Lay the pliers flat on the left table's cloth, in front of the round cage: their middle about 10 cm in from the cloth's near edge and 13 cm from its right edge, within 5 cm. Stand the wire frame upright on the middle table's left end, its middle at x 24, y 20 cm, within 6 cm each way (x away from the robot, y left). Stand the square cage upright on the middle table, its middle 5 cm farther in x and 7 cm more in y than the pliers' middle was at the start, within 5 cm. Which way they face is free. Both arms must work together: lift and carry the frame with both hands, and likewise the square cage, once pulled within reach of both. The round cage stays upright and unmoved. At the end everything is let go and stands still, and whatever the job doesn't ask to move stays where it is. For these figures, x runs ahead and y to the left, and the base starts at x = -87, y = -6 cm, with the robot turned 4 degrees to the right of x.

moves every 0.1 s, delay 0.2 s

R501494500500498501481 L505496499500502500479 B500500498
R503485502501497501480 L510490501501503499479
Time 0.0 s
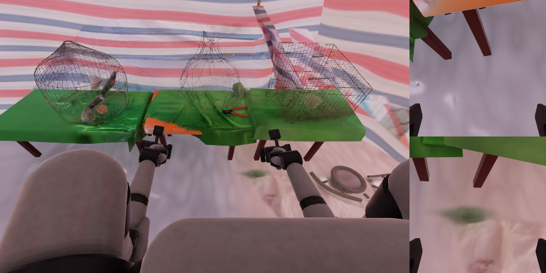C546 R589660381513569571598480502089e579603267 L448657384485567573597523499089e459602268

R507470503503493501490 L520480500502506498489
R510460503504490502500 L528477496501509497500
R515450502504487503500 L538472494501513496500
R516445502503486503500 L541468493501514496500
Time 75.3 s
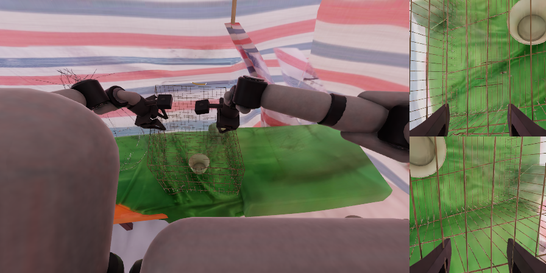C546 R517604363484595528506473596043e589546301 L465603366551583522494528404045e414535272

R499502499 L500503499
R499501499 L499503499
L500502498
L499502498
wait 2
R500500499500501500514 L500500500499501500514
R499500499500501500509 L500500500499501500509
R499500500500500500508 L499501499499500500508
hold
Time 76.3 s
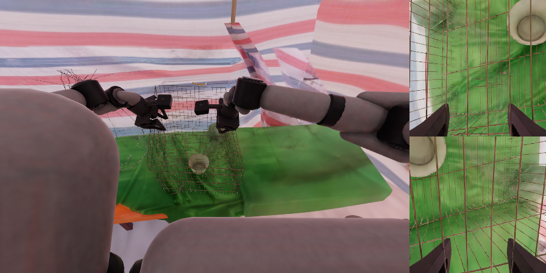C546 R516604363484594529506472596051e589547301 L464603366551584521494527404052e414535272

R502500499 L502498501
hold
R501498499 L500497500
R501495498 L500494499
R501490497 L500488498
R500484495 L499482497
R499474494 L498473496
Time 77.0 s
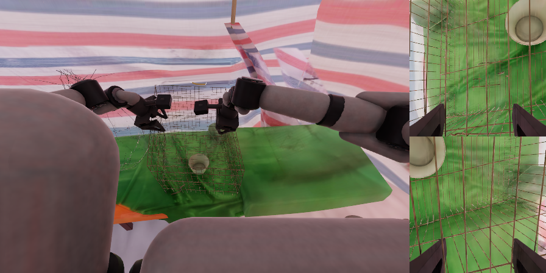C546 R517603363484595528506472596051e589545301 L465602365552583520495527404053e413534272

R499468494 L498466496
R500458495 L498457496
R500454495 L498453496
R500454497 L498453497
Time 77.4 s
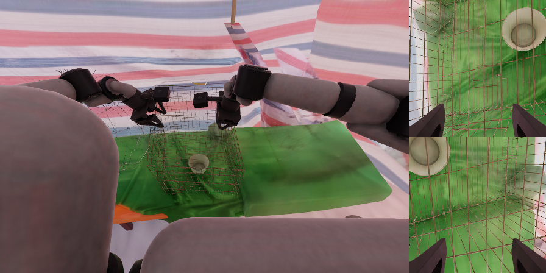C546 R516592360484595528506473596051e590539301 L465592362552583519495526404053e413528269

R500457497 L497454499
R500470496 L498467499
R500479497 L499477500
R500491497e500488497 L500489499
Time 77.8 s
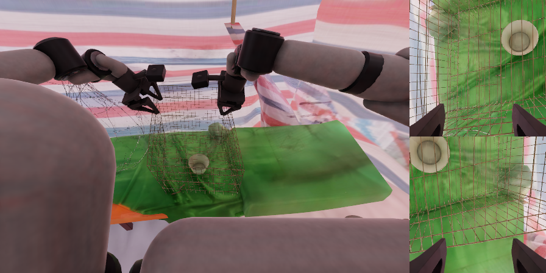C546 R516577360484595528506472596051e590530300 L465578361552583520495526404053e413522266

R501497498e501492498 L500494499
R501497501 L499495500
R502499501 L500496500
R501500501 L500496500
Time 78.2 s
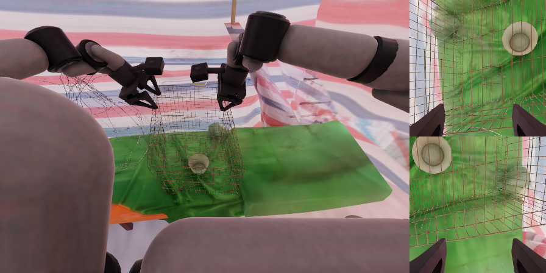C546 R515574358484595528506473596051e590526300 L464575361551583520495526404053e413520265

L500496500
L500496501
L500498500
hold
hold
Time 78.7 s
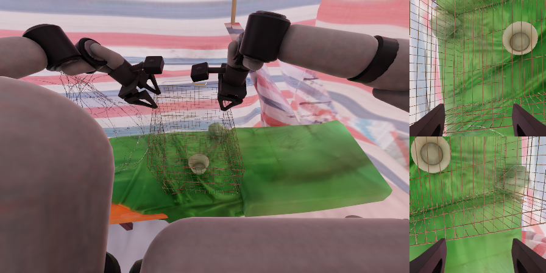C546 R516574358484595528506473596051e590526300 L464574361551584520495527404053e413519265

hold
hold
hold
hold
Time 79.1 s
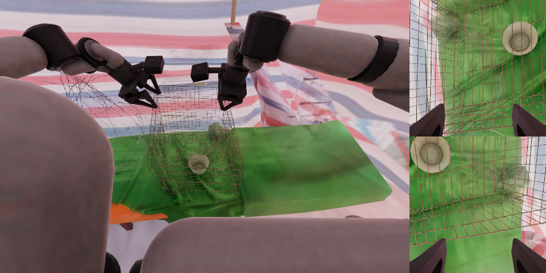C546 R516574359484595528506473596051e590526300 L464574361551584520495527404053e413519265

hold
hold
hold
hold
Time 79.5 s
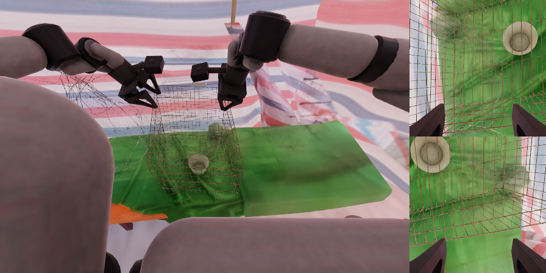C546 R516574359484595528506473596051e590526300 L464574361551584520495527404053e413519265

hold
hold
hold
hold
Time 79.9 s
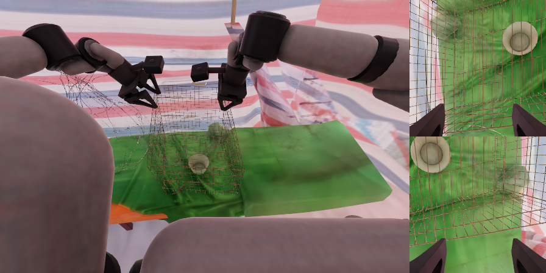C546 R516574359484595528506473596051e590526300 L464574361551584520495527404053e413519265

done
